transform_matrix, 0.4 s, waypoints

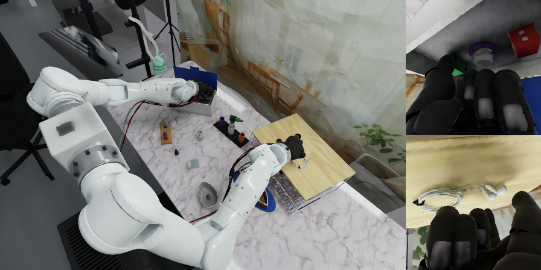R 633 -233 213, 51 65 -57, -78 62 0, 43, tips -7 -117 195, 14 -161 196, 11 -119 114, 15 -111 103, 21 -115 96. L 636 283 79, 24 -33 -91, 80 60 0, 16, tips -22 142 198, -17 156 197, -11 118 119, -7 114 105, 2 117 92. Camera 42 -428 964, 37 47 -80, 79 -61 0
right matrix: -0.354 -0.784 0.509 0.633 -0.446 0.620 0.645 -0.233 -0.822 0.002 -0.569 0.213; gripper: 0.043; thumb: -0.007 -0.117 0.195; index: 0.014 -0.161 0.196; middle: 0.011 -0.119 0.114; ring: 0.015 -0.111 0.103; little: 0.021 -0.115 0.096
left matrix: -0.546 0.802 0.244 0.636 0.732 0.598 -0.326 0.283 -0.407 0.000 -0.913 0.079; gripper: 0.016; thumb: -0.022 0.142 0.198; index: -0.017 0.156 0.197; middle: -0.011 0.118 0.119; ring: -0.007 0.114 0.105; little: 0.002 0.117 0.092

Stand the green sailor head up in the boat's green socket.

right matrix: -0.498 -0.815 0.295 0.600 -0.219 0.448 0.867 -0.177 -0.839 0.368 -0.402 0.245; gripper: 0.046; thumb: -0.006 -0.118 0.195
left matrix: -0.448 0.852 0.272 0.624 0.772 0.522 -0.363 0.270 -0.451 0.048 -0.891 0.175; gripper: 0.000
